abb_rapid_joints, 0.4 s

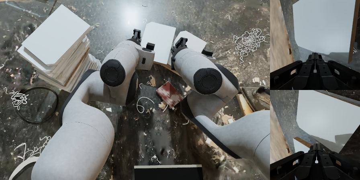R joints 12 43 -3 -99 -43 180 109, 763 -117 108, 61 8 -79, -78 20 -59, 1. L joints -24 52 4 -88 -14 183 52, 799 29 109, 65 -20 -73, -71 18 -68, 1. Camera 433 36 831, 22 0 -97, 1 -100 0
T_ROB_R: MoveAbsJ [12.2,42.8,-2.8,-99.2,-43.3,179.8,108.7], vmax, fine, tool0;
T_ROB_R: g_MoveTo 1.2;
T_ROB_L: MoveAbsJ [-23.7,52.0,3.5,-88.2,-13.9,183.2,51.8], vmax, fine, tool0;
T_ROB_L: g_MoveTo 1.4;

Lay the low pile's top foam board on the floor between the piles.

T_ROB_R: MoveAbsJ [-1.8,51.7,20.1,-87.8,-41.4,172.8,84.2], vmax, fine, tool0;
T_ROB_R: g_MoveTo 0.0;
T_ROB_L: MoveAbsJ [-39.5,50.3,23.4,-96.9,-23.3,184.2,37.5], vmax, fine, tool0;
T_ROB_L: g_MoveTo 0.0;
